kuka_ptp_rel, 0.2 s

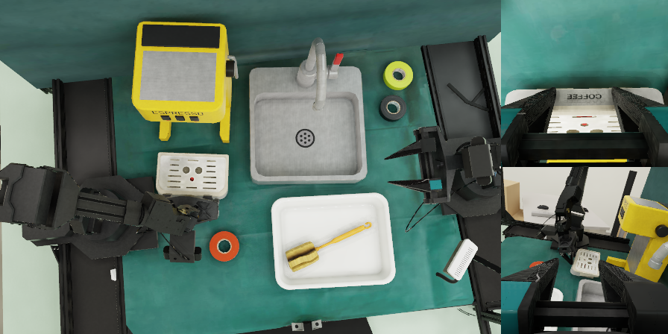R joints -1 -54 69 -5 -15 -1, -1 -181 304, -1 100 2, 99 1 11, 42. L joints -14 -8 57 26 46 66, 16 252 32, 31 -4 -95, 15 99 0, 57. Camera -130 118 1218, 18 -2 -98, -11 -99 0

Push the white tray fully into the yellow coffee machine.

R: GRIP(41.9)
L: PTP_REL {A1 7.31, A2 0.04, A3 -0.09, A4 0.74, A5 -2.36, A6 6.91}
L: GRIP(58.4)
